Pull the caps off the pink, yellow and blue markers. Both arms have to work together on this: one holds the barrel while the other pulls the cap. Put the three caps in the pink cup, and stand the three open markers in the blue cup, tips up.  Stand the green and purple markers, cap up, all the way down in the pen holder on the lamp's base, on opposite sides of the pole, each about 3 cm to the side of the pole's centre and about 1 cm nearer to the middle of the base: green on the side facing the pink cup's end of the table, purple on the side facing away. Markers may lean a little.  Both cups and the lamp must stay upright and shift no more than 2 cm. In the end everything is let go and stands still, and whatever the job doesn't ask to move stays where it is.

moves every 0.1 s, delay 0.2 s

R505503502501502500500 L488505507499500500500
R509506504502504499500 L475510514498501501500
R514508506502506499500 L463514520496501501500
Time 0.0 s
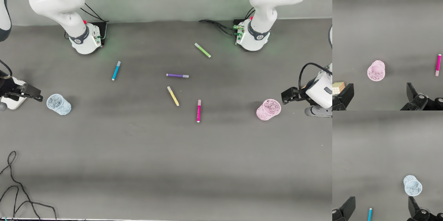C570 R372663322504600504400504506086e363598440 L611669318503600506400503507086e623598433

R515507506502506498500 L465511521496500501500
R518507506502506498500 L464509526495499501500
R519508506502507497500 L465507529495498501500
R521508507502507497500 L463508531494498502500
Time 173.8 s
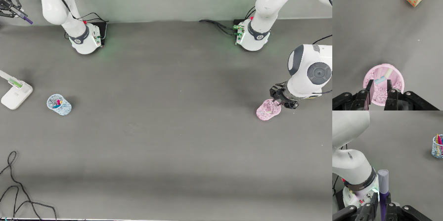C570 R312695453567568470443520420015e369596464 L628730343512598513570501428023e628597434

R502495512503497498490
R501496510503498499490
R499496507
R499497504
R499499502
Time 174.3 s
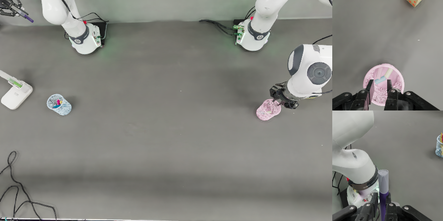C570 R313694456568567472445523419015e369596464 L628730343512598513570501428023e628597434

hold
hold
hold
hold
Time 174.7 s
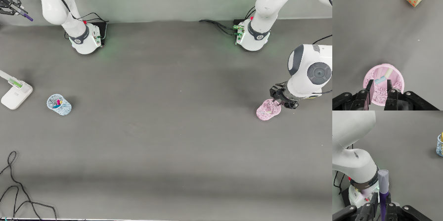C570 R312694457568568473445523420015e369596464 L628730343512598513570501428023e628597434

hold
hold
hold
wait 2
R497500498e495500500
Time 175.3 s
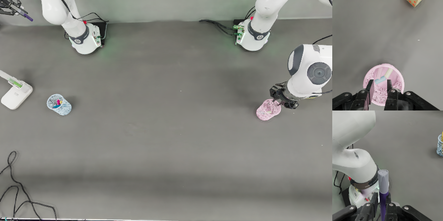C570 R312694456568568473446523419015e369596464 L628730343512598513570501428023e628597434

R490498495498499498490e485499500
R478496489497498497490e470499499
R464494481495497495490e450500497
R449494471492496492490e428503495
R436496460490495490490e409508491
R426503451489494488490e393517487
R421511443488492486490e384528482
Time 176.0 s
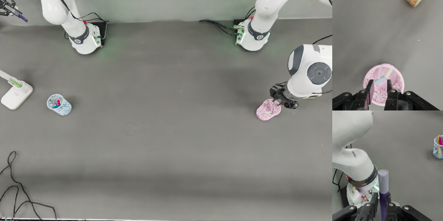C570 R305691453570566473448521417015e360596463 L628730343512598513570501428023e628597434

R420520437486491485490e380541476
R423529432486490485490e382553470
R429538427486490485490e389565464
R438544425486490486490e400575460
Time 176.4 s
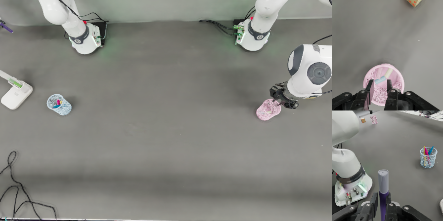C570 R285693437578556472456516411015e334601459 L628730343512598513570501428023e628597434

R448549426487490487490e413581458
R459551429487490488490e427585458
R470550434488490489490e441584460
R479547440489491490490e453580463
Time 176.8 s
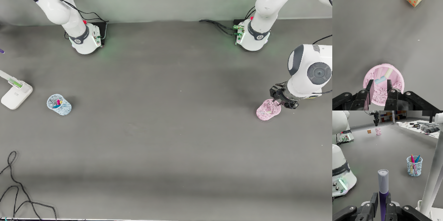C570 R270705416587542473467508406015e308619450 L628730343512598513570501428023e628597434

R486541449491492491490e465572468
R491533460493493493490e475560474
R493523472495495496490e484544482
R494512482497498498490e491528488
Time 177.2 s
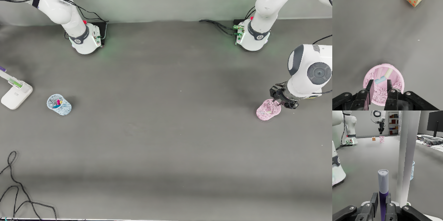C570 R265719400593530477476500403015e294638441 L628730343512598513570501428023e628597434

R495504489
R496499492
R497499493
R498500494
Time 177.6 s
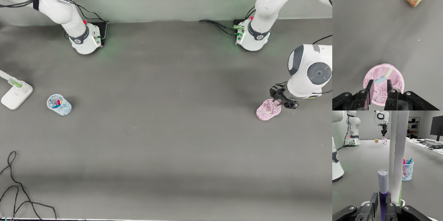C570 R264723396594527480480498402015e291647438 L628730343512598513570501428023e628597434

R499501494
R499502495
R500503496
R500504497
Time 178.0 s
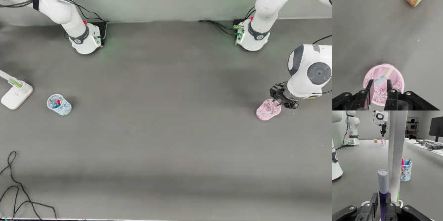C570 R263723395594527479479497402015e291647438 L628730343512598513570501428023e628597434

R501503498
hold
hold
hold
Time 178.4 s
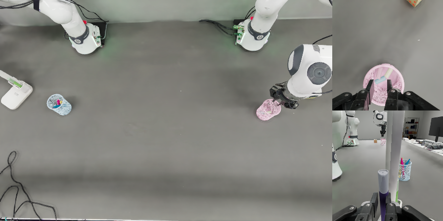C570 R264724394594526479479497402015e291648437 L628730343512598513570501428023e628597434

R499498501
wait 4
R505501498
R509503497
R512504496499500499490
R514505495
R515505494e503487508
R515505494e503486510
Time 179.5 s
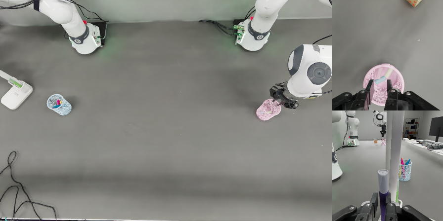C570 R264724394594526479479498402015e291648437 L628730343512598513570501428023e628597434

R512506497
R509506502
R507504504
R506502504
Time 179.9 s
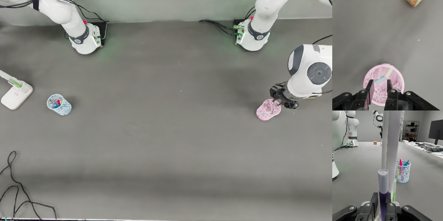C570 R267726391595524478479495402015e291648437 L628730343512598513570501428023e628597434

R506501503502499502490e502489510
R506501503502499502490e502488510
R506500503502499502490
R505498503
